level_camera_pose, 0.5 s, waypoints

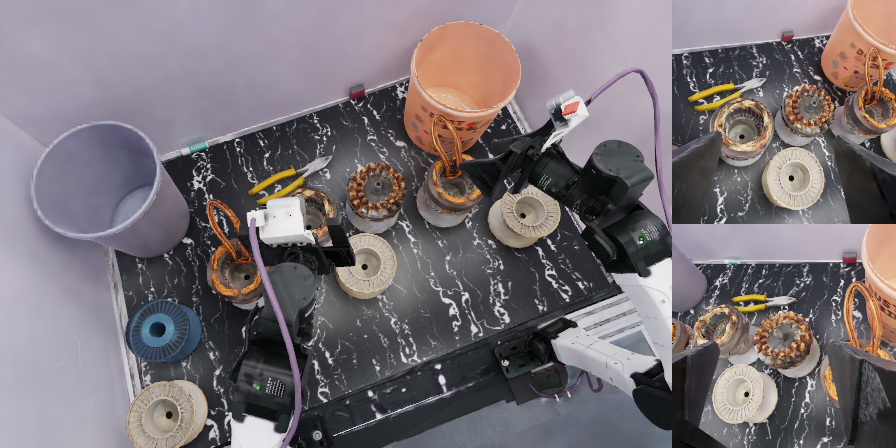R 248 651 334, -66 23 71, 74 32 59, 83. L -38 628 206, 5 27 96, 97 -22 1, 88. Camera 1045, 0 95 31, 100 0 0
R562663334434523571574532559083 L490657301505527596597478501088

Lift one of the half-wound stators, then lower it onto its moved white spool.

R560686335431558543561515578080
